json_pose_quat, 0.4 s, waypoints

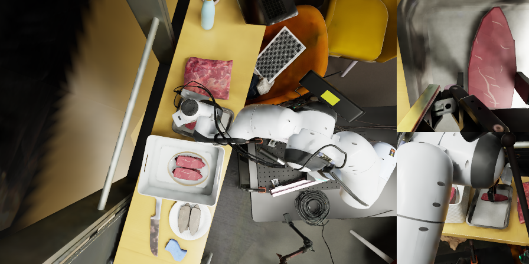R 640 -263 11, 0 0 -100, -95 32 0, 64. Camera 603 -141 1175, 0 -3 -100, -100 2 0
{"arm": {"position": [0.640, -0.263, 0.011], "rotation": [0.001, -0.583, 0.813, 0.001], "gripper": 0.064}}

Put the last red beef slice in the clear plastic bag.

{"arm": {"position": [0.638, -0.263, 0.013], "rotation": [-0.005, -0.586, 0.810, 0.001], "gripper": 0.035}}
